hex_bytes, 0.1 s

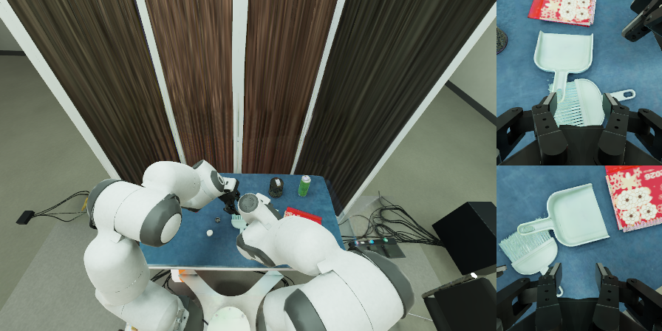R 73 928 460, 16 95 25, 84 0 -54, 41. L -18 954 556, 54 83 -13, -22 -1 -98, 56. Camera 1082, 2 75 66, 100 -3 0

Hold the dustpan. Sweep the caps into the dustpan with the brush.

7BF7B985182D83577083382F7B58B27ED85E821585
